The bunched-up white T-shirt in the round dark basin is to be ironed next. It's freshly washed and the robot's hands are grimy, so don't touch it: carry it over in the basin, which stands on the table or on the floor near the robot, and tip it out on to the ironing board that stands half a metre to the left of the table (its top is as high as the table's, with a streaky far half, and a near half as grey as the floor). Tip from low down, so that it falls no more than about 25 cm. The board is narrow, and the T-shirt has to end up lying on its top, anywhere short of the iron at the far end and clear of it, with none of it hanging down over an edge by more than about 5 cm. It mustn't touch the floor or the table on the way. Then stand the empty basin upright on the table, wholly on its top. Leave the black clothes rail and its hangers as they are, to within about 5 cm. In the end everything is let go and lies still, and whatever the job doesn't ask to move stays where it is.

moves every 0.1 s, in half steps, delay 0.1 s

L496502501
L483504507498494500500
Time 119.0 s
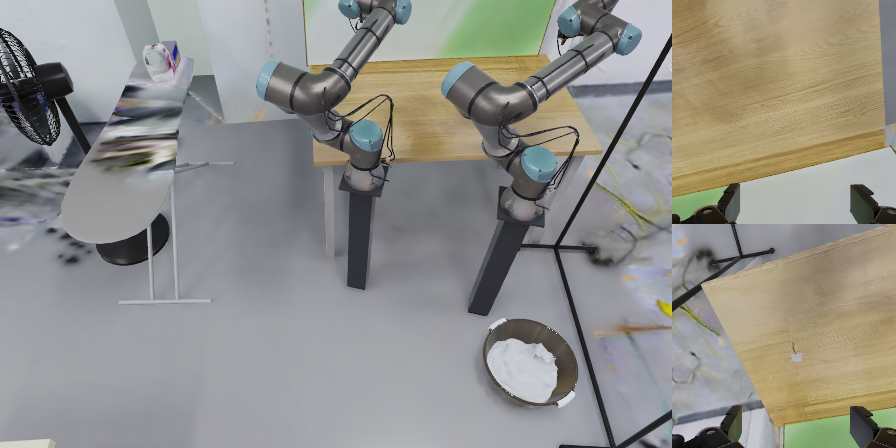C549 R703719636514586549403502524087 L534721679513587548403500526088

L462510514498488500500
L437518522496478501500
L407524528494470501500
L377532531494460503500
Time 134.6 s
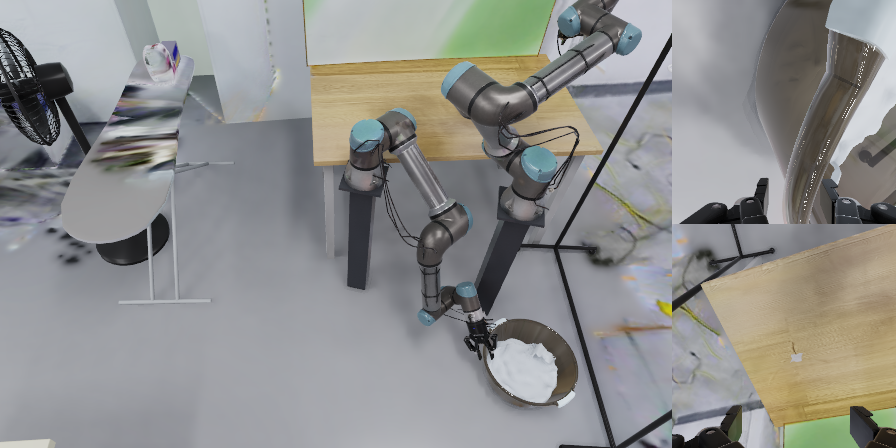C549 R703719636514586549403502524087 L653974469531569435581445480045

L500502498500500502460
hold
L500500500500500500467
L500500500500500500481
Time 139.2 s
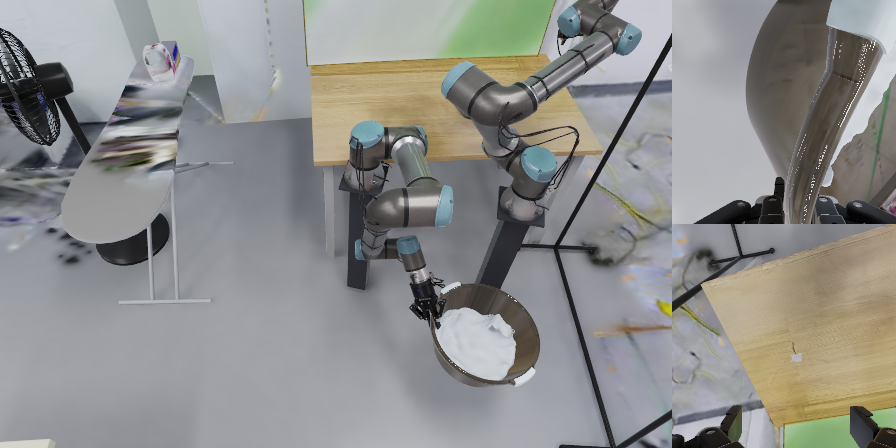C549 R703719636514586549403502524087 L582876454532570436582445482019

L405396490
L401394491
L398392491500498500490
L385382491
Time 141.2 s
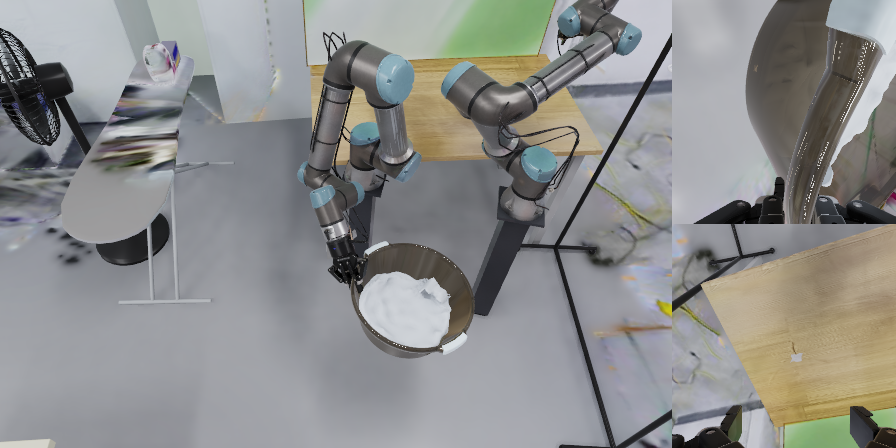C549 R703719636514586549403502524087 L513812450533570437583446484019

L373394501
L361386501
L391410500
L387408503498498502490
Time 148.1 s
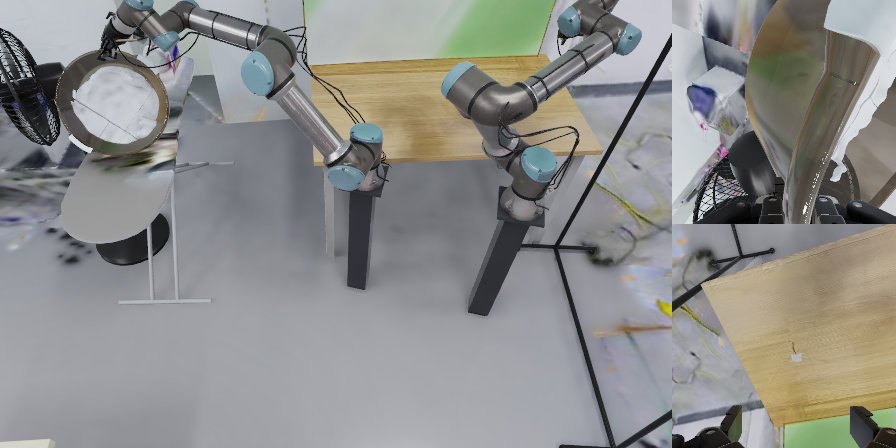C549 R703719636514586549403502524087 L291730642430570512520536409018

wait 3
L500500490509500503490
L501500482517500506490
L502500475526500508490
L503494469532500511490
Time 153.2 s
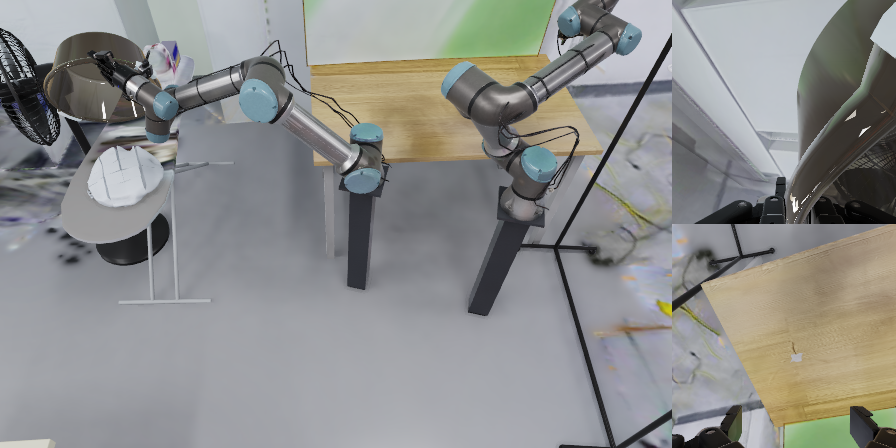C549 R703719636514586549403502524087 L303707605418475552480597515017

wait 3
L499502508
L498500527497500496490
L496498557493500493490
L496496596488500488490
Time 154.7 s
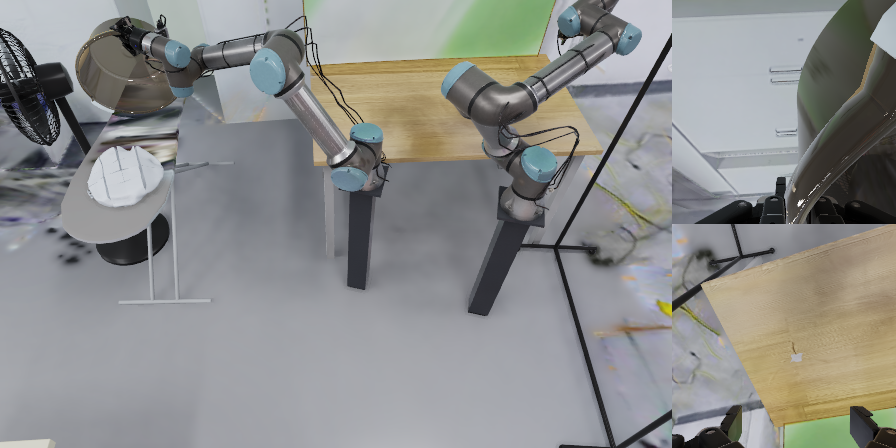C549 R703719636514586549403502524087 L309709650416506555501600491017

L607544672450510479490
L641556683438514479490
L675566684428518480490
L649554643441516485490
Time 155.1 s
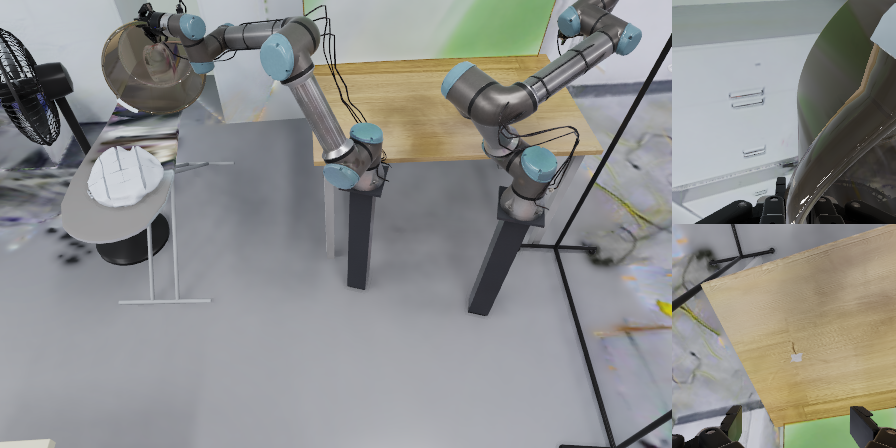C549 R703719636514586549403502524087 L321714671420524555509595471017

L686566644429522486490
L714572632418528490490
L677560599432524492490
L705566588420530496490
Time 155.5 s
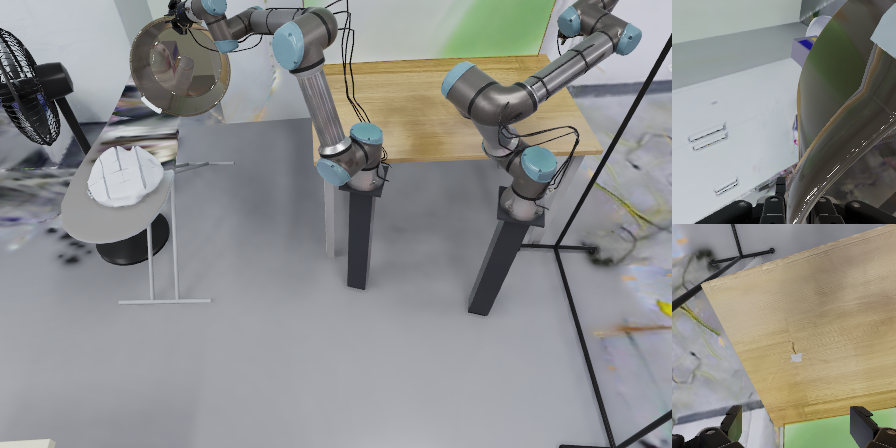C549 R703719636514586549403502524087 L341721690426544551512583445017

L725568571413536499490
L753572555403544502490
L701556534422538504490
L705552516418542506490
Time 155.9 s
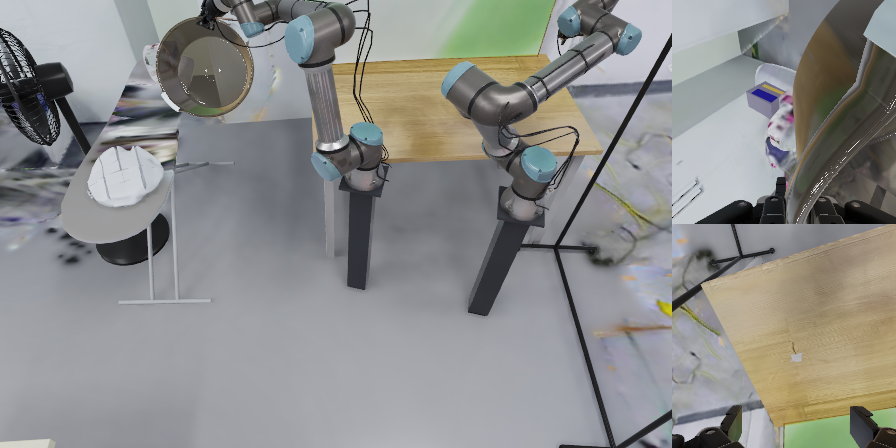C549 R703719636514586549403502524087 L371731702434564540502555416017

L700548496417544511490
L704544481413548513490
L699540468412552517490
L682532458416552519490
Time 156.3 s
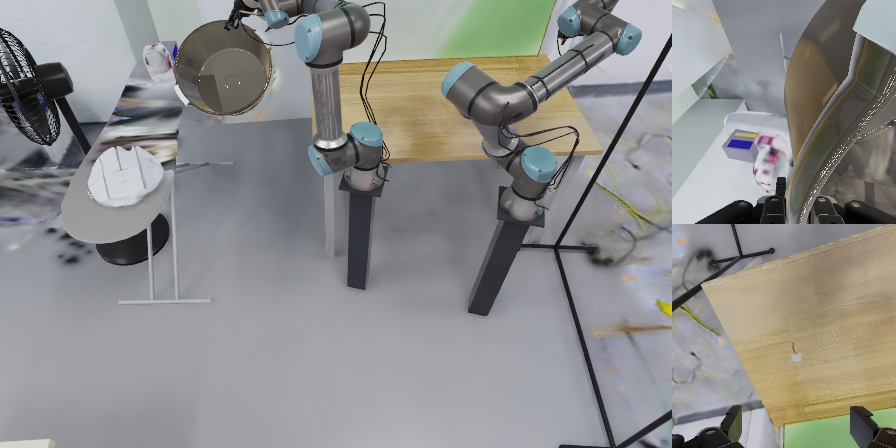C549 R703719636514586549403502524087 L396736703438574528484523404016

L657526454422548520490
L627520455434542518490
L597514461446534516490
L568508469461526512490
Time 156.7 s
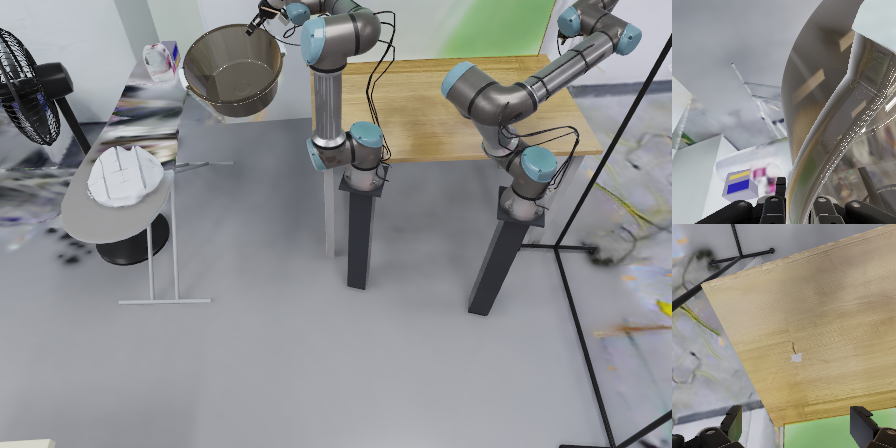C549 R703719636514586549403502524087 L416740698437576516464490407017

L541506480475516508490
L525504488486510504490
L511502494492504501490
L506502497
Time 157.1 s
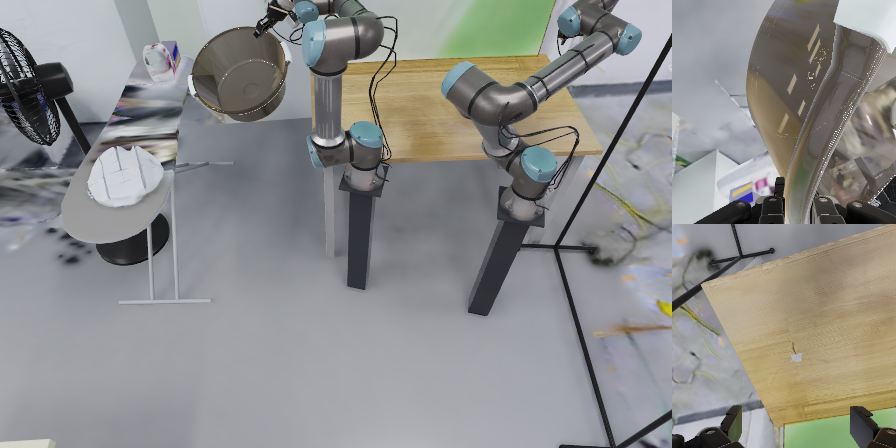C549 R703719636514586549403502524087 L422740695435575512457477413019

hold
hold
hold
hold
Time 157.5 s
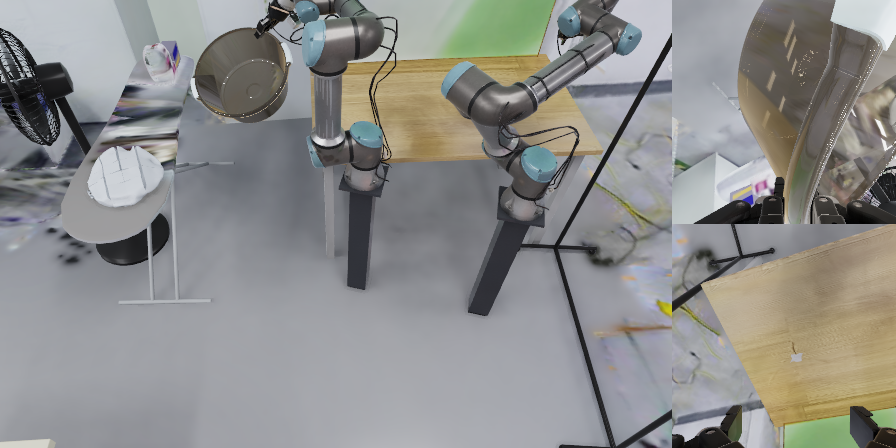C549 R703719636514586549403502524087 L423741694435576511457475413019

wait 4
L510508511
L538522539495504497490
L585542582491506493490
L646568626484510488490
L714592660478512487490
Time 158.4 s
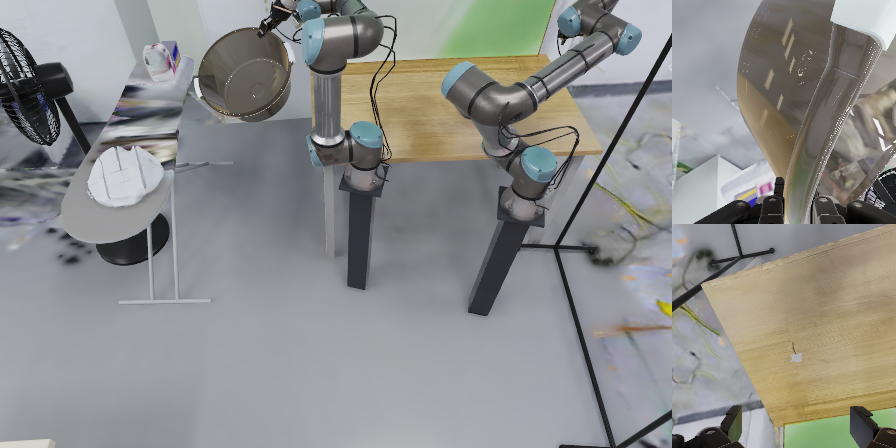C549 R703719636514586549403502524087 L427743699436576510456475414019

L686580632480510491490
L735594638474510492490
L678570596481508497490
L736586604476508500490
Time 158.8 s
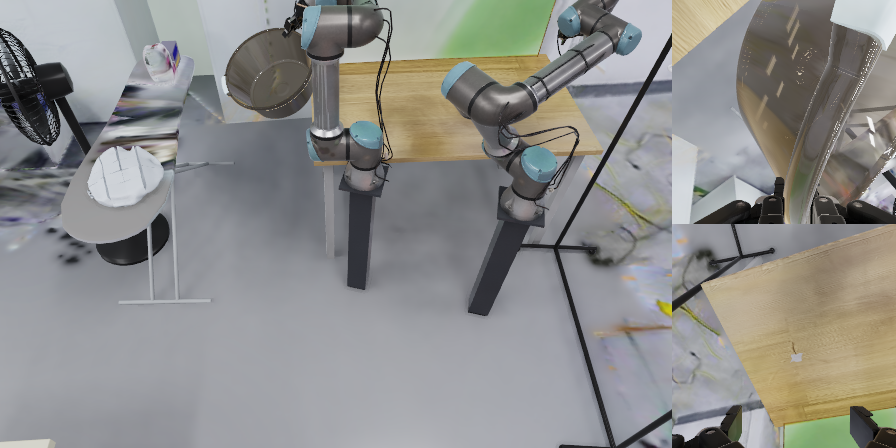C549 R703719636514586549403502524087 L450753717440580506451470419019

L685566575482506501490
L750584578477508506490
L696564555481508505490
L758580550477510511490
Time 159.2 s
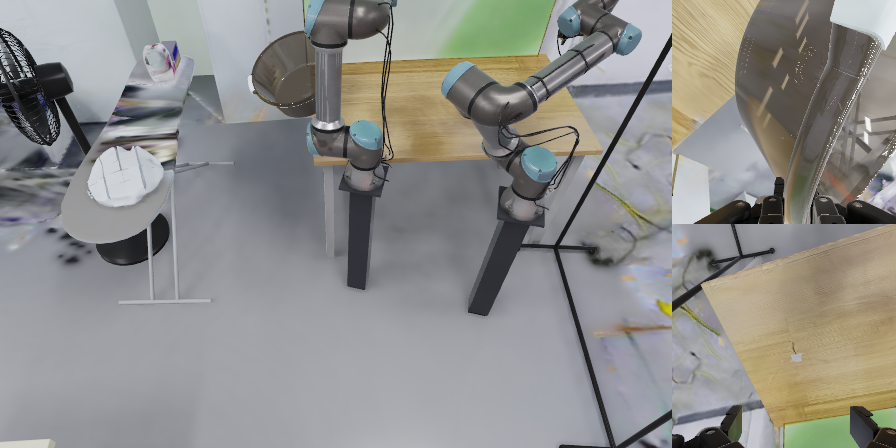C549 R703719636514586549403502524087 L476762728440580501448462423019

L701560532481508509490
L758574520478510517490
L697556509484508515490
L746566495483510521490
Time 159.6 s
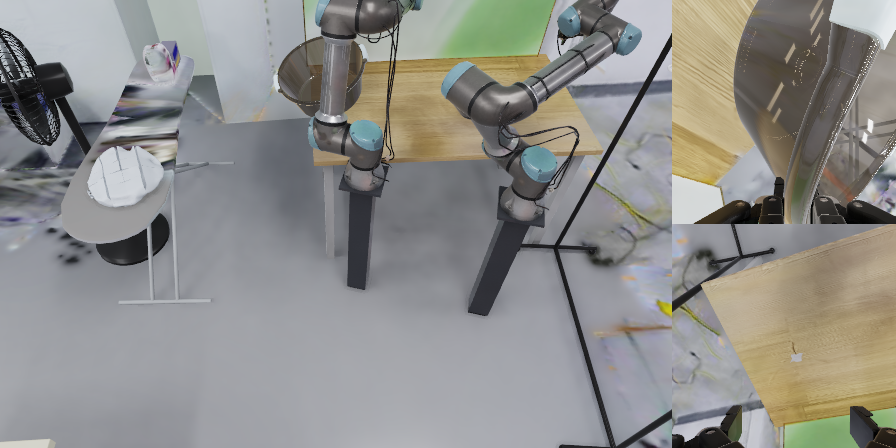C549 R703719636514586549403502524087 L504770733437577497447454429019

L771568475484512529490
L723556474487510524490
L732554459488512528490
L719550447492512529490
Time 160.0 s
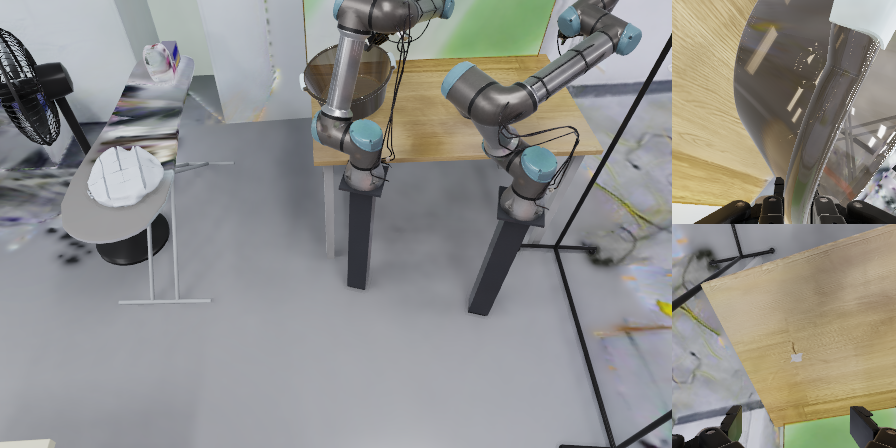C549 R703719636514586549403502524087 L533778732429571495449444434019

L701544441494512529490
L660534448496510525490
L607522462496508517490
L563512474498506510490
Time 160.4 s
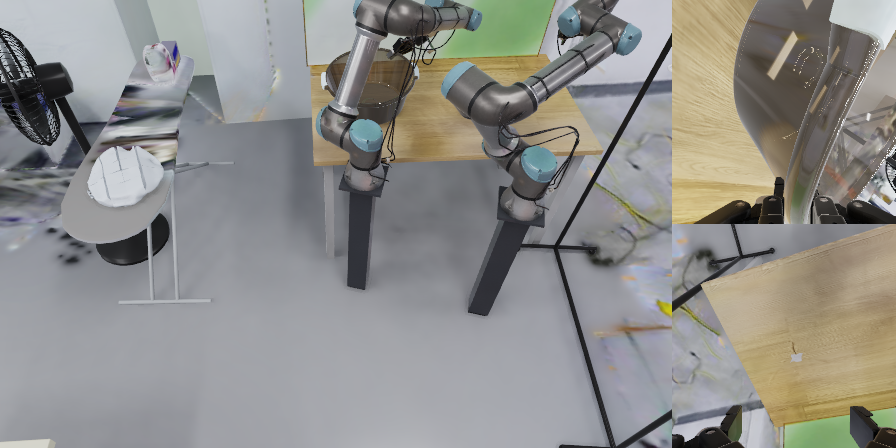C549 R703719636514586549403502524087 L557783726422562497453437438019

L532506485499502506490
L515504492
L505502495
L502502498
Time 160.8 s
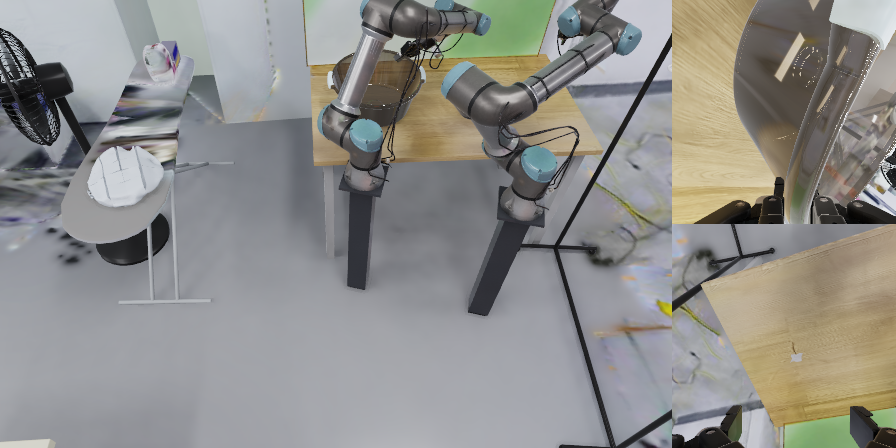C549 R703719636514586549403502524087 L562784724420559498454435439019

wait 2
L500506498
L500510500
L500514500
L498518500
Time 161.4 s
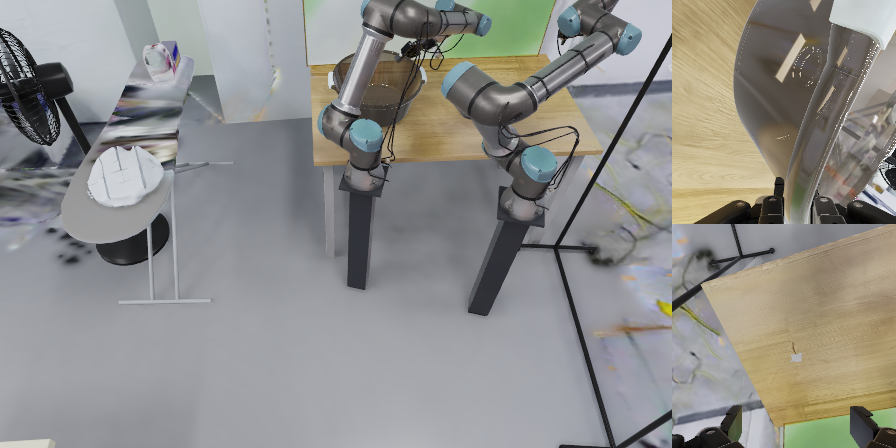C549 R703719636514586549403502524087 L563785724419559497455435439019

L498520500
L498522500
L498522500
L498522500
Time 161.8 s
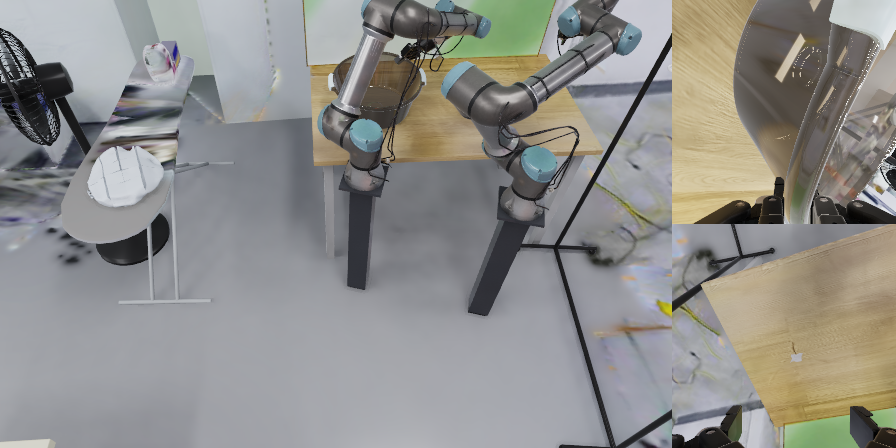C549 R703719636514586549403502524087 L563787724419559497455435439019

L498522500
L498522500
L498522500
L498522500
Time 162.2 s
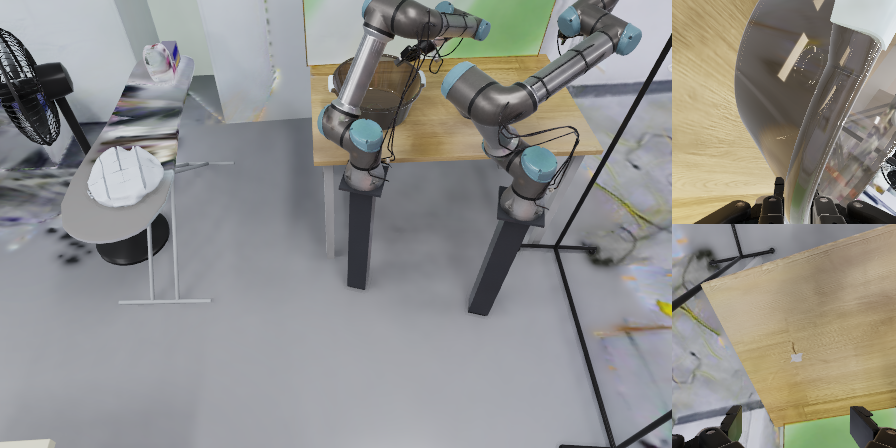C549 R703719636514586549403502524087 L563790723419559497455435439019

L498522500
L500522500
L500522500
L500522502
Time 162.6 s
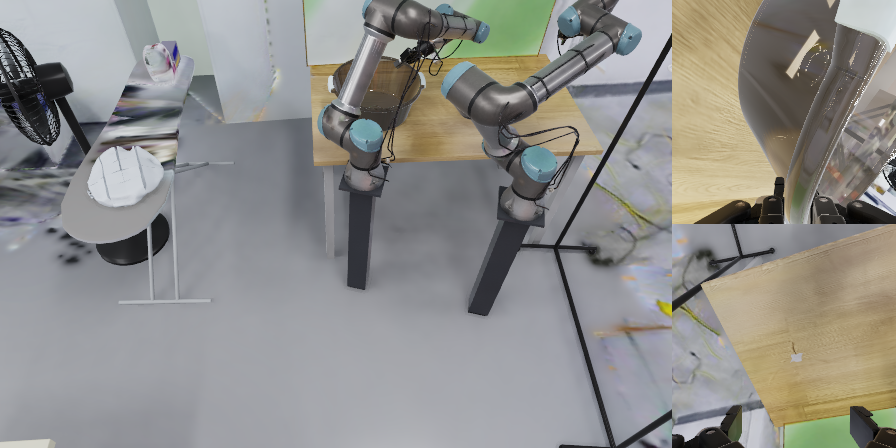C549 R703719636514586549403502524087 L563792723419559497455435439019

L500522502
L498522502
L498524500
L500500500
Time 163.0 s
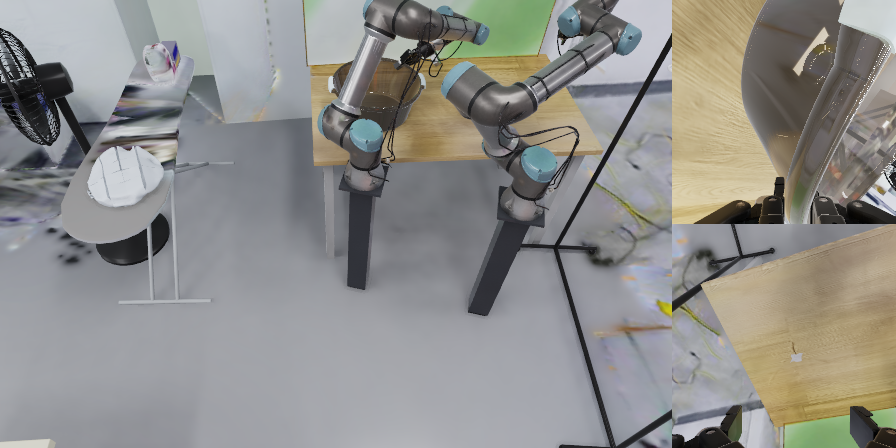C549 R703719636514586549403502524087 L563794724419559498454435439019

L500500500
L500496500
L500496500
hold
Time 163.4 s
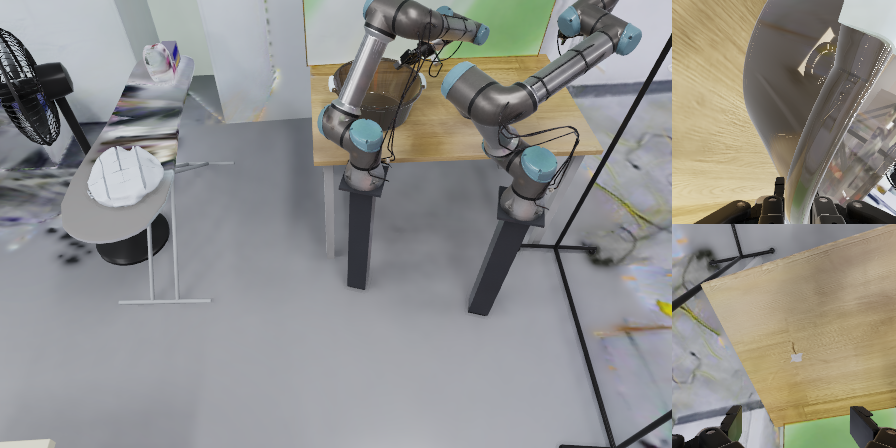C549 R703719636514586549403502524087 L563794724419559498454435439019

hold
hold
hold
L500500500502500500537
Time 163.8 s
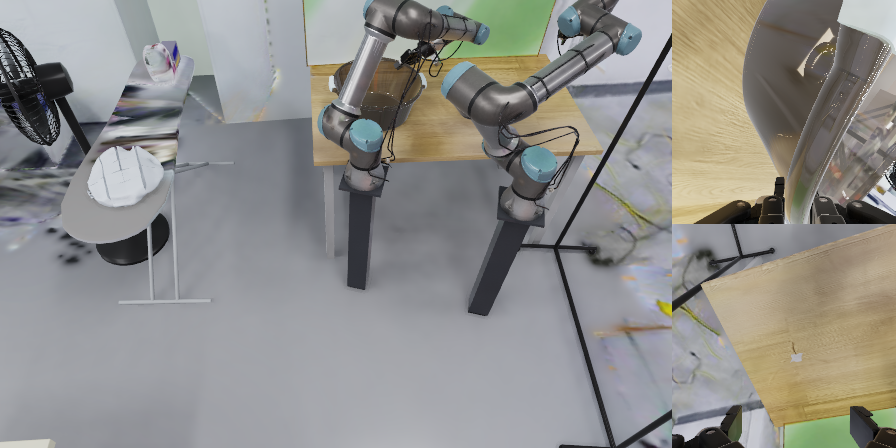C549 R703719636514586549403502524087 L563794724419559497455435439019

L500500500502500500537
L500500500502500500537
L500500500500500500537
L500498500500500500531
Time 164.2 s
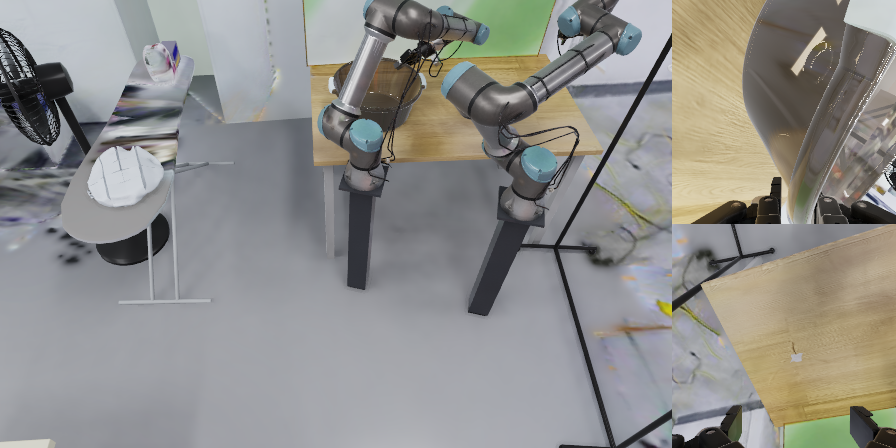C549 R703719636514586549403502524087 L563794724419559498455435439031

L500498500500500500517
hold
hold
hold
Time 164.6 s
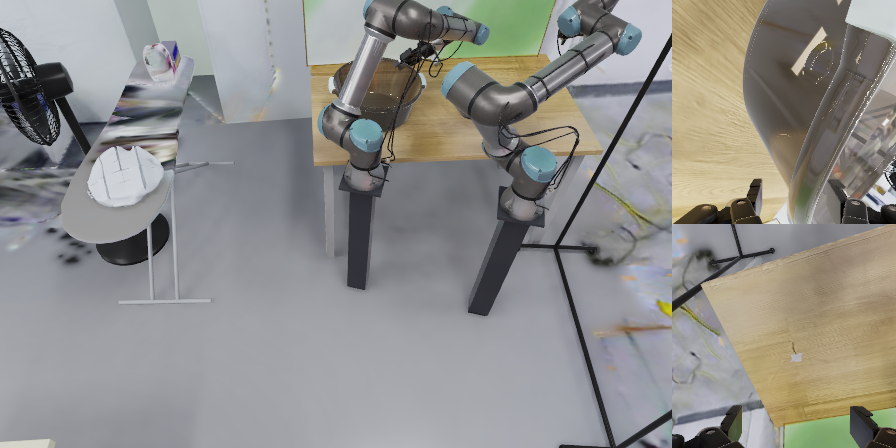C549 R703719636514586549403502524087 L563794724419559498455435439055

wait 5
L516486502
L533474501
L557448502
L575428501
L585406501500500500515
L589390501500500500515
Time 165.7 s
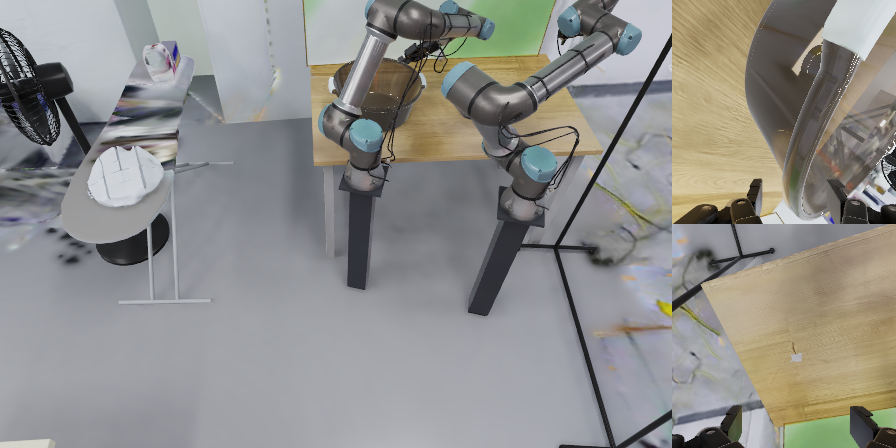C549 R703719636514586549403502524087 L569788724419559498454436439055

L587376499498500500532
L583368500498500500532
L561398499498500500522
L540432498500500500517
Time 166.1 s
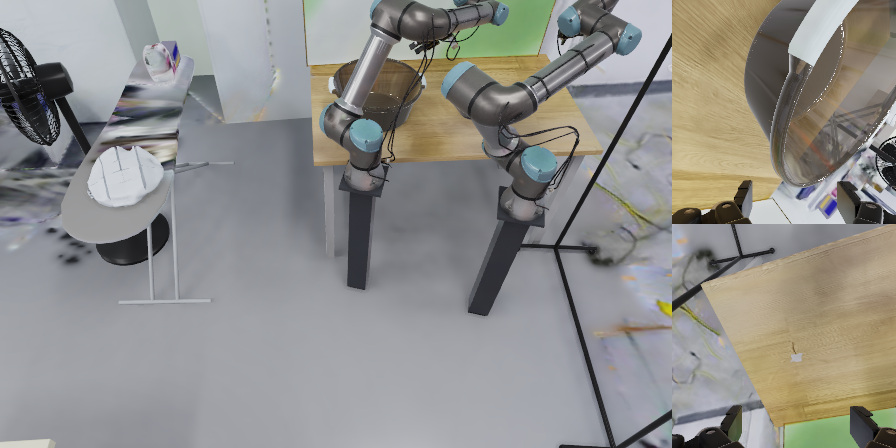C549 R703719636514586549403502524087 L579773725419559498454436439076

L522464499500500500507
L512484498
L506496499
hold
